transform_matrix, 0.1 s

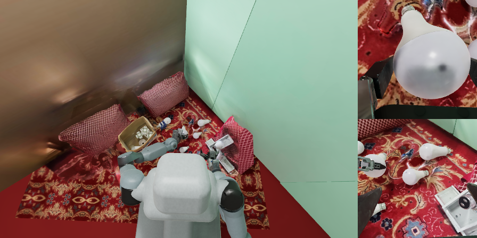R 309 -207 240, 82 13 -56, 16 -99 0, 101. L 477 -18 75, 56 -34 -76, -26 -94 23, 82. Camera 22 9 1464, 40 2 -92, 4 -100 0
right matrix: 0.551 0.155 0.820 0.309 0.086 -0.988 0.130 -0.207 0.830 -0.001 -0.557 0.240; gripper: 0.101
left matrix: 0.789 -0.264 0.555 0.477 -0.071 -0.936 -0.344 -0.018 0.611 0.232 -0.757 0.075; gripper: 0.082

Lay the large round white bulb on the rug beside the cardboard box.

left matrix: 0.787 -0.265 0.557 0.455 -0.068 -0.935 -0.349 -0.001 0.613 0.237 -0.754 0.081; gripper: 0.041
